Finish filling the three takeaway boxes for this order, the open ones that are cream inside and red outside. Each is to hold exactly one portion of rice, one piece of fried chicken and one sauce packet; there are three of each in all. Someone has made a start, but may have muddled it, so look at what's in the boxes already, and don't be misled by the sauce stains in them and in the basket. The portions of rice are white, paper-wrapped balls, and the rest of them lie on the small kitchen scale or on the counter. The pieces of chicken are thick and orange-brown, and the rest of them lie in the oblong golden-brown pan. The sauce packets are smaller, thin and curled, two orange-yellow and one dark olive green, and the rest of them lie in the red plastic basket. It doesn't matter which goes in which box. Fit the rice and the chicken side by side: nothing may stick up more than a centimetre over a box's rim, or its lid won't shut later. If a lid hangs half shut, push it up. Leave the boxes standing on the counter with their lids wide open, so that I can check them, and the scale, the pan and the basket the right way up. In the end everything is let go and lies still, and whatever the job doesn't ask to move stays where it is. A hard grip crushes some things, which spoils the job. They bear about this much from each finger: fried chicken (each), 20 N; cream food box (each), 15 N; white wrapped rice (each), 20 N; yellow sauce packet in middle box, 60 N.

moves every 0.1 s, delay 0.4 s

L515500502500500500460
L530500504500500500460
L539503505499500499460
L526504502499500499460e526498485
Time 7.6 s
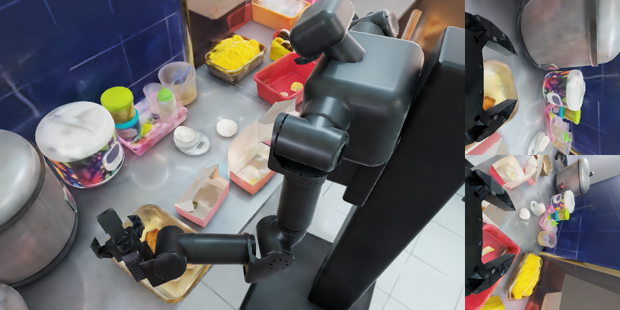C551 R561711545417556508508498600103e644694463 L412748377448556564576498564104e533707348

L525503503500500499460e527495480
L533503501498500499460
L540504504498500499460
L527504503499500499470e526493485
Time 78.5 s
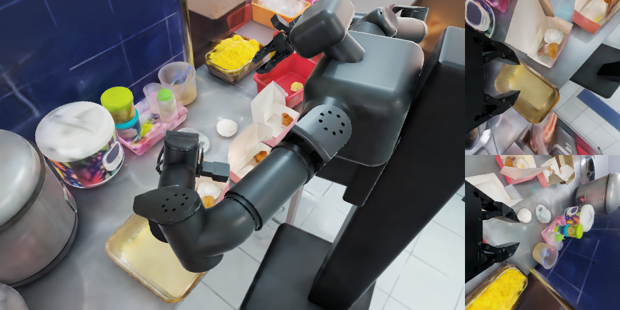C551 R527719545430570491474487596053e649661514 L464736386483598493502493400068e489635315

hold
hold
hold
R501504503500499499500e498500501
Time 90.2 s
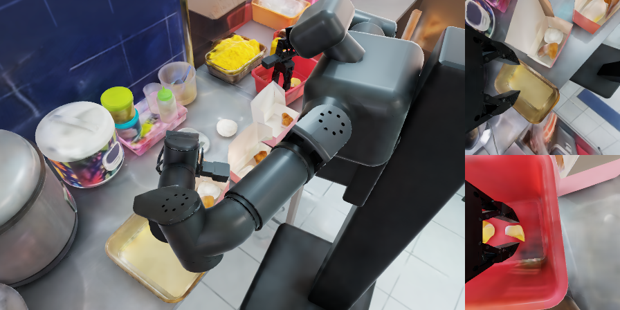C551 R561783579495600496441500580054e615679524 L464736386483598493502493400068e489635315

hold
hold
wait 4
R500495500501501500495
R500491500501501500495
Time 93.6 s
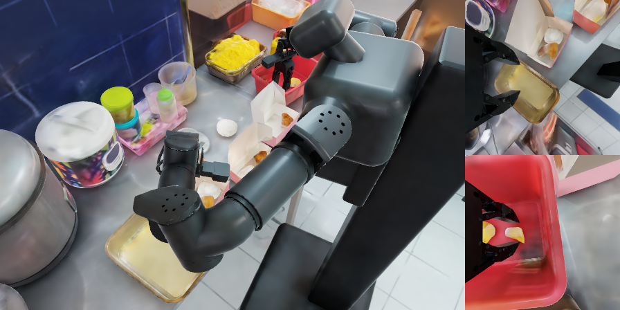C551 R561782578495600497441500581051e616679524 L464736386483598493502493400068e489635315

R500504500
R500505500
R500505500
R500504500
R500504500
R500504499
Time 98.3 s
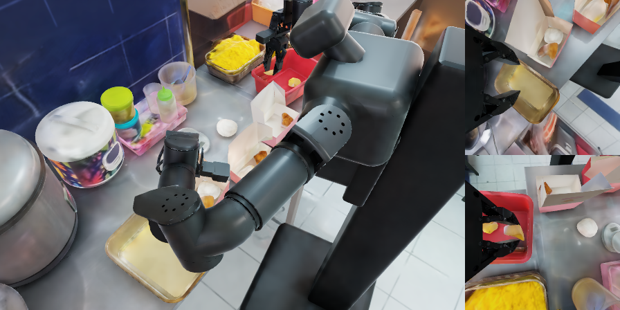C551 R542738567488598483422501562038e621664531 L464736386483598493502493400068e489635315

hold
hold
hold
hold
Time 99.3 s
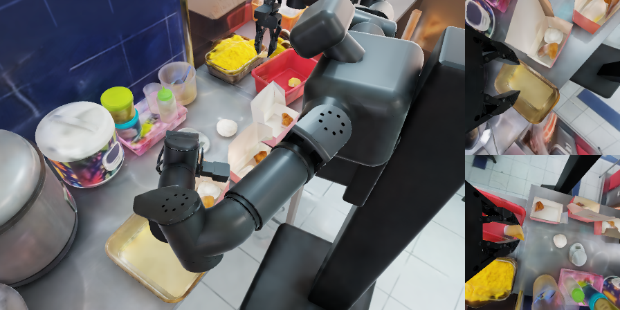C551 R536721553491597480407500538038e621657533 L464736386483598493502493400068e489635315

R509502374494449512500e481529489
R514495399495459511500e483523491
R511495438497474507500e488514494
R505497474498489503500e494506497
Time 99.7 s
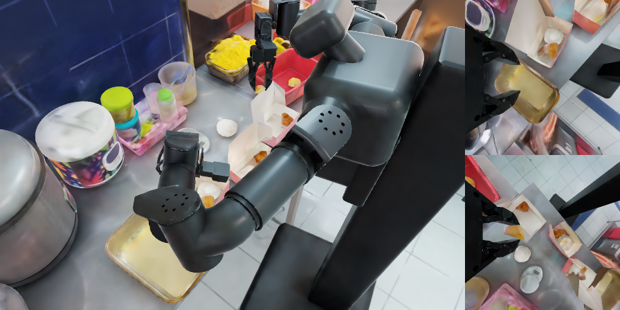C551 R532731503501596471406491467038e616668530 L464736386483598493502493400068e489635315

R500498494
hold
hold
hold
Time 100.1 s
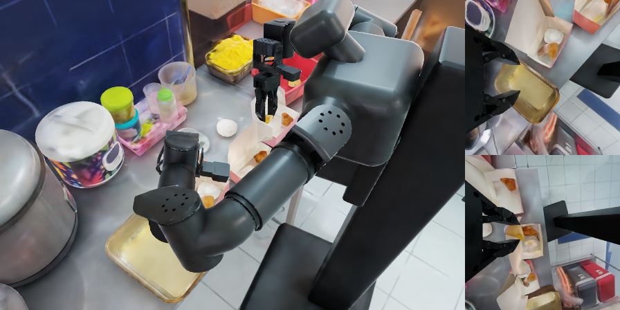C551 R536730475503595468428480433038e611675528 L464736386483598493502493400068e489635315

R498503495
R497508491
R498510488
R498511488e495497503
R498511488e494494505
R498510492
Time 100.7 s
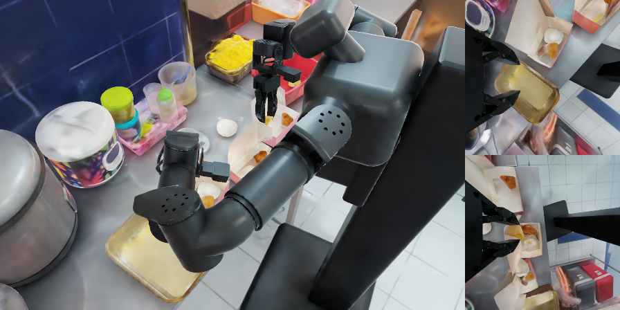C551 R535731474502595468429479433038e610676527 L464736386483598493502493400068e489635315

R498510490
R498510488
R498510488
R498511488e494501500
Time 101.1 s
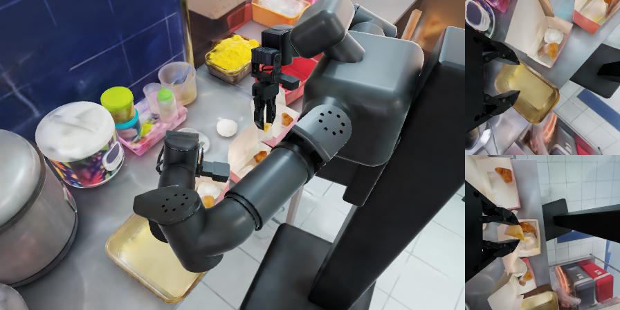C551 R535735470503595468429479433038e608677527 L464736386483598493502493400068e489635315

R498511488e493500501
R498511491
R497511489
R497510488
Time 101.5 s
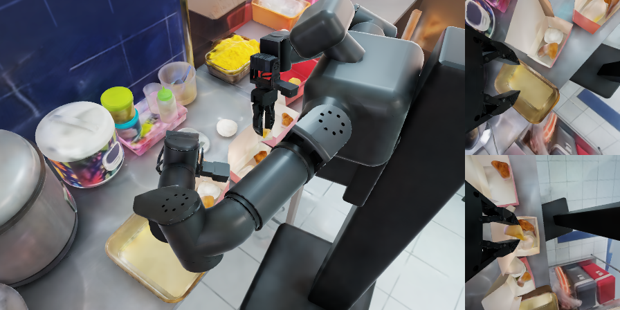C551 R533739465503594467428479433038e606679525 L464736386483598493502493400068e489635315

R498511490
R499513491
R500514491e496502499
R500514491e496502499
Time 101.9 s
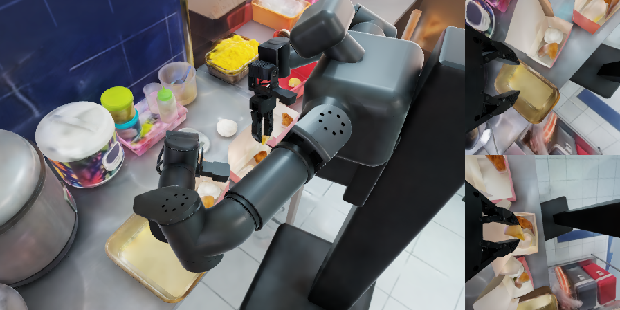C551 R532743461503595468429479433037e603681524 L464736386483598493502493400068e489635315

R499513494
R498512493
R499513494
R501515495
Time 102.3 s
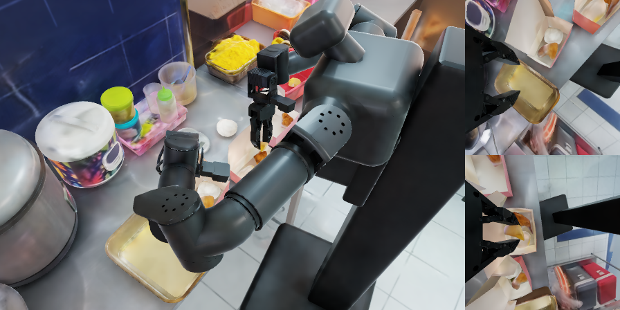C551 R532748458503594467429479433037e602683523 L464736386483598493502493400068e489635315

R501516496
R501516496
R501514497
R502513498
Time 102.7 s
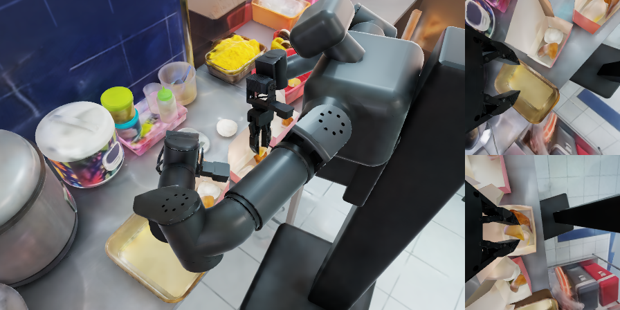C551 R531753456502595468429479433037e601685521 L464736386483598493502493400068e489635315

R501512499
R501512499
R501511498
R502510498
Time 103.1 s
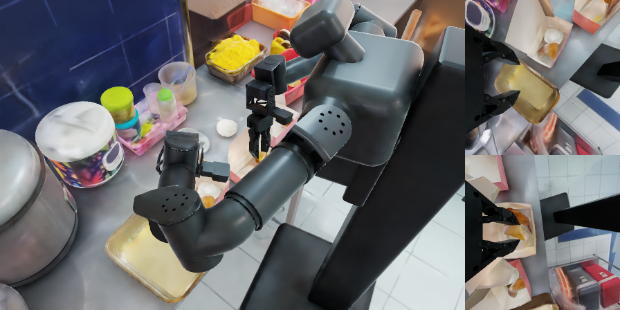C551 R531758456502595467429479433037e600686520 L464736386483598493502493400068e489635315

R502509499
R501508499
R501507499
R501507498
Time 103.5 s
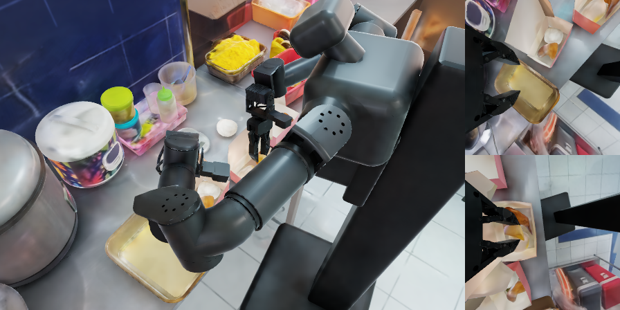C551 R531762455503595467429479433037e600687519 L464736386483598493502493400068e489635315

R501507499
R501506498
R501505499
R501505498
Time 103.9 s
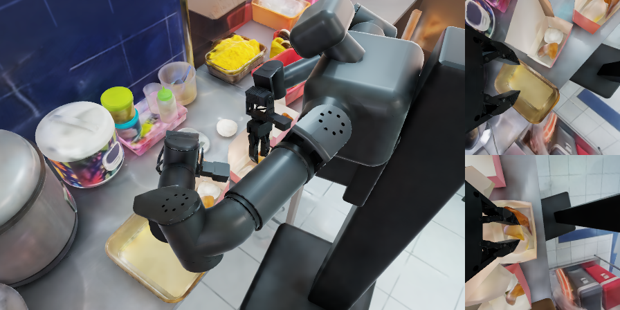C551 R531765456503595467428479433037e600688518 L464736386483598493502493400068e489635315

R501505499
R501505498
R501505499
R502505499
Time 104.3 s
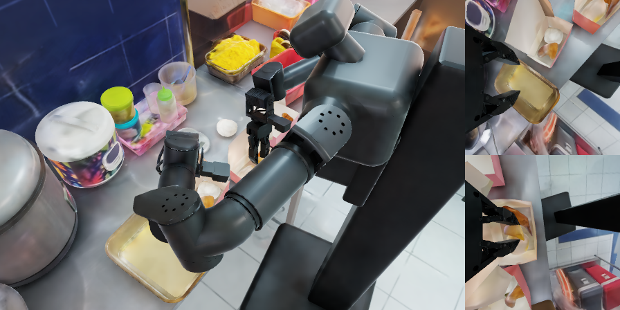C551 R531767456503595467428479433037e599688518 L464736386483598493502493400068e489635315

R501505499
R501505498
R501505498
R501505499
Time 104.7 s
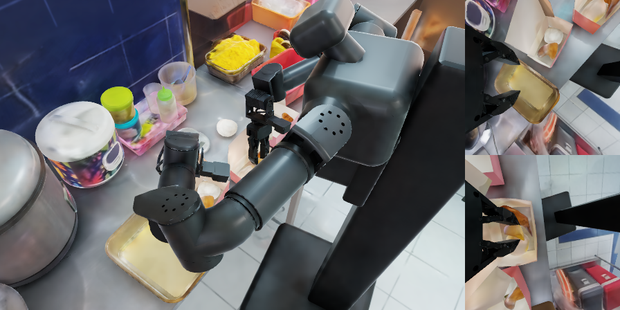C551 R531768456503594467428479433037e599689518 L464736386483598493502493400068e489635315

R501505499
R501503499
R501501499
R501501499
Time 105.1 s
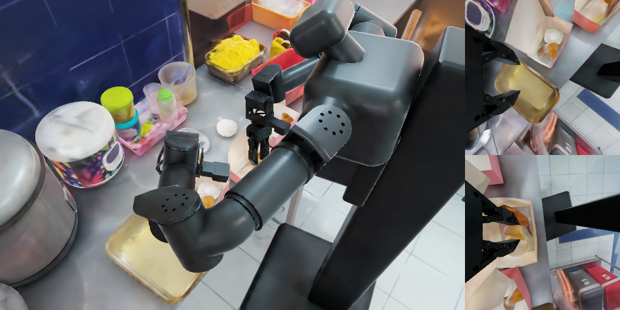C551 R531770456503594467428479433037e599689517 L464736386483598493502493400068e489635315

R501501499
R501501499
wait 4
R500500500500500500514
R500500500500500500514
R500500500500500500511
hold
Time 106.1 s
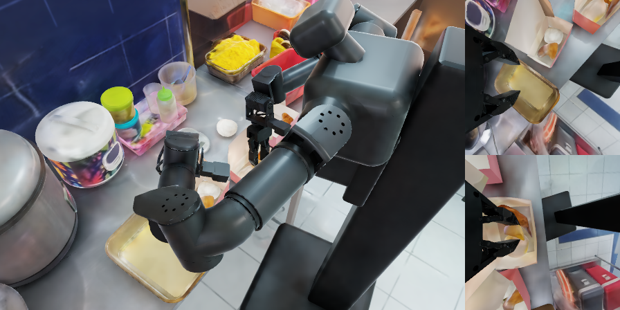C551 R531771455503594467428479433037e599689517 L464736386483598493502493400068e489635315

hold
hold
hold
R501494500
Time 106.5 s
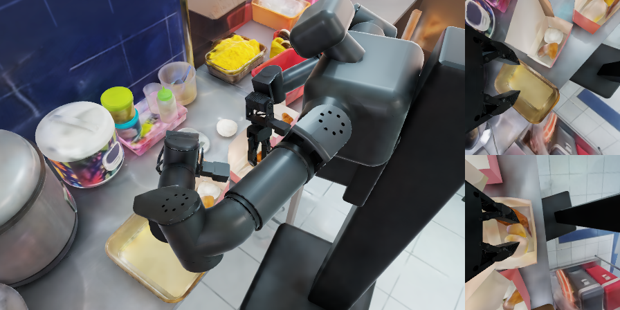C551 R531771455503594467428479433050e599689517 L464736386483598493502493400068e489635315

R502488501
R502487503
R500487502
R500485499
R499484498
R499485498
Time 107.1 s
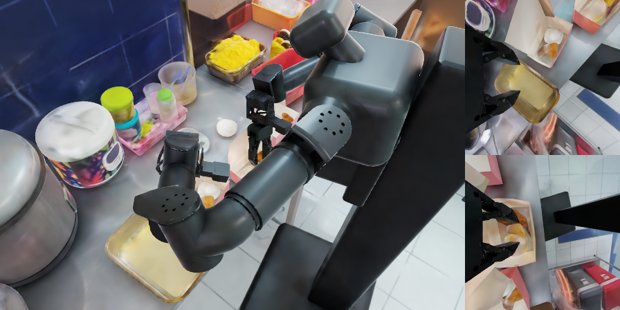C551 R532767455503594467429479433051e600688518 L464736386483598493502493400068e489635315

R499491500
R499496501
R500499502
hold
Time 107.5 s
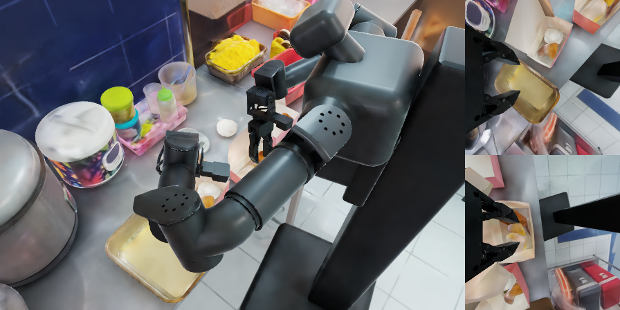C551 R532762454503594467429479433051e601687519 L464736386483598493502493400068e489635315

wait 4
R493488504500501500500e498497503
R480458514501503501500e492491509
R469424525502504502500e486483515
R472406527502502503500e483478519
R483412523503500503500e485478517
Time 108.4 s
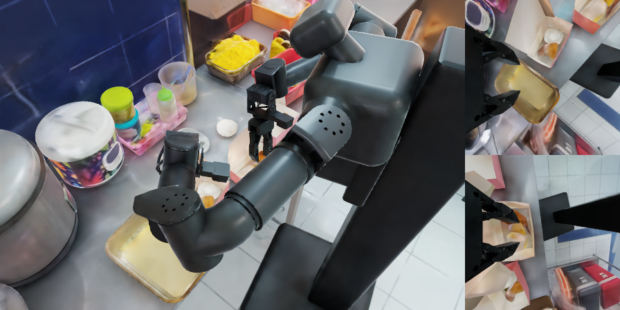C551 R532760455504594467428480434051e600686520 L464736386483598493502493400068e489635315

R492441516503499503500e490484512
R496474507e495492505
R498494502
hold
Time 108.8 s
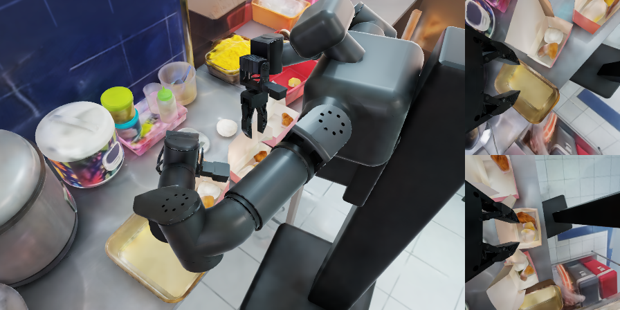C551 R524727464503595469426482435051e596680525 L464736386483598493502493400068e489635315

hold
hold
R495503503500502500500e498501499
R485513511502505500500e495502498
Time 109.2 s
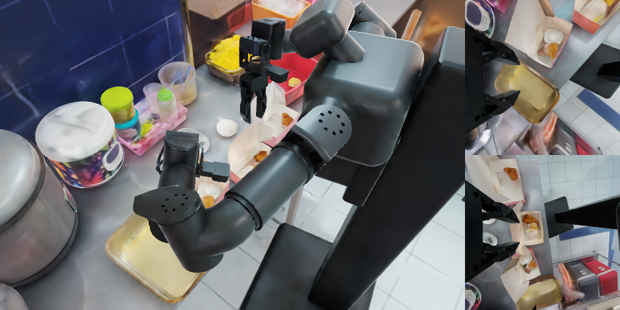C551 R523720466501595470427481435051e594678527 L464736386483598493502493400068e489635315

R471527521504510500500e491504496
R463539532506513500500e487505495
R460548542509515500500e485506494
R462555551512516499500e483506492
R468558555513515498500e482506492
R475556558514513498500e482505492
